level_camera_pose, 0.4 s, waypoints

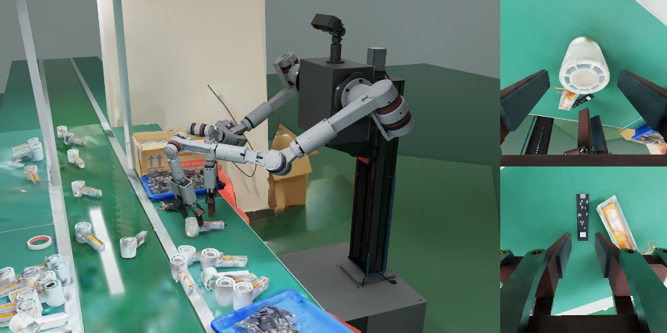R -146 822 1756, 0 100 0, -6 0 -100, 29. L -207 824 1671, 17 95 27, -74 -6 68, 78. Camera 880, 0 34 94, 100 0 0
R463706689500600500494500400029 L448706668517595527426494568078

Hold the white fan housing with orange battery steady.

R464709689501600500494500400030 L448707668518595527427495568078
